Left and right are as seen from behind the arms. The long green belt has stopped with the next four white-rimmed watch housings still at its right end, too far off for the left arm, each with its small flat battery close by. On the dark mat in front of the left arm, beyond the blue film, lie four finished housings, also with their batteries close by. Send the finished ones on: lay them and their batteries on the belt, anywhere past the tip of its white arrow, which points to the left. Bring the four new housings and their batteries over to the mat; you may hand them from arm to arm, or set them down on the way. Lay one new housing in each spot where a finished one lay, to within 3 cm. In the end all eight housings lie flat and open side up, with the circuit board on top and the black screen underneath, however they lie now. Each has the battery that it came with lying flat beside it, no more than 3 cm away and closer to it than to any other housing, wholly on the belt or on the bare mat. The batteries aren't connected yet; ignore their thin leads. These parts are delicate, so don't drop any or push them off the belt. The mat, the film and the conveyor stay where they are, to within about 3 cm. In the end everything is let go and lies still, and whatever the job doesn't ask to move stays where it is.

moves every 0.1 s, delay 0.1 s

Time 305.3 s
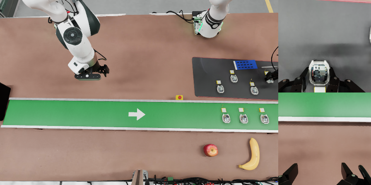C570 R435715352499600500400499500089e376596442 L715762362499600500400499499042e653611418

hold
L499499501
L498499502
L498499502
L498499502
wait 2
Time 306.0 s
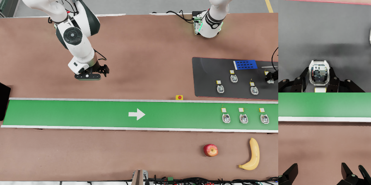C570 R435715352499600500400499500089e376596442 L715762362499600500400499499042e653611418

hold
hold
L500499500500500500517
L500499500500500500517
L500499500500500500517
L500499500500500500510
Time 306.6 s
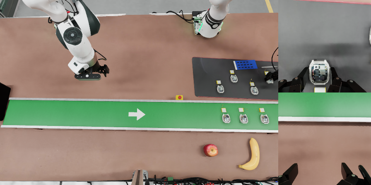C570 R435715352499600500400499500089e376596442 L714762362499600500400499499054e653611418

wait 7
L500492501
L500485501
L498473500
L496462500
L488452498501500499532
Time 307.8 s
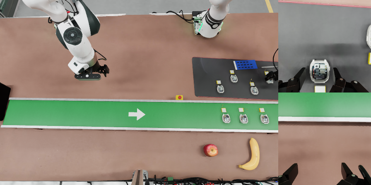C570 R435715352499600500400499500089e376596442 L714759361498600499400498499059e652609420

L480445497501500498532
L470442496502500498530
L464442497501500498516
L460444499
L460446501501500497500
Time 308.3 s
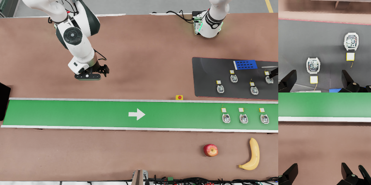C570 R435715352499600500400499500089e376596442 L707739356496600499400496500090e645601430

L461447501502500497500
L461448500502499497500
L462448499501499497500
L462449498501499497500
L463449497501500496500
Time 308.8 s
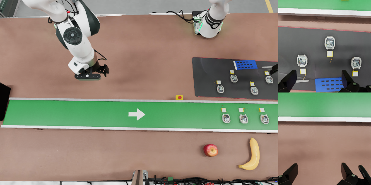C570 R435715352499600500400499500089e376596442 L692718353496600499400496499090e637595444

L464449496501500496500
L465448494501500496500
L467447492501499496500
L470447491501499495500
L471448490501499495500
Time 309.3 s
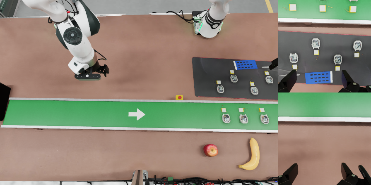C570 R435715352499600500400499500089e376596442 L676698350494600499400494500090e632592455

L476455491501499495500
L480462492501499495500
L491476495501498495500
L499488497501498495500
L505497499502498495500
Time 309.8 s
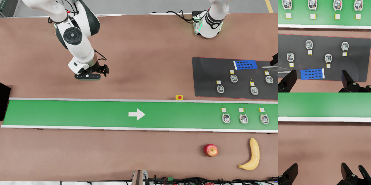C570 R435715352499600500400499500089e376596442 L666683347495600499400495501090e629591460

L507501499502498495500
L507501499502498495500
L507501498501498495500
L505500498501499496500
L503500497
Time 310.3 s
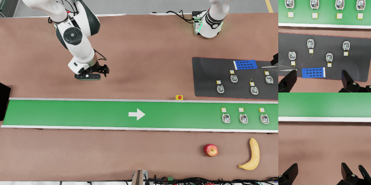C570 R435715352499600500400499500089e376596442 L667683348497600500400497499090e629591460

L502500497
L501501497
L501502497
L501502498
L501502498
L501502498
L501502498
L501501498
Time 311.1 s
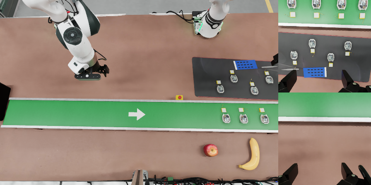C570 R435715352499600500400499500089e376596442 L667683347499600500400499499090e629591460

hold
hold
hold
hold
hold
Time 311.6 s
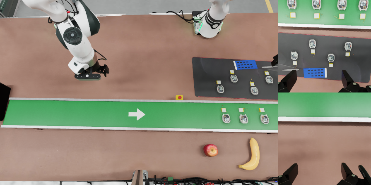C570 R435715352499600500400499500089e376596442 L667683347499600500400499499090e629592459

hold
hold
hold
hold
hold
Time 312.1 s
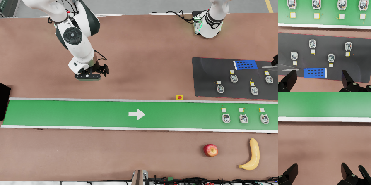C570 R435715352499600500400499500089e376596442 L667683347499600500400499499090e629592459

hold
hold
hold
hold
hold
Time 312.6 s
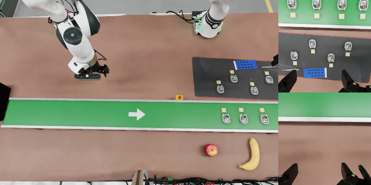C570 R435715352499600500400499500089e376596442 L667683347499600500400499499090e629592459

done
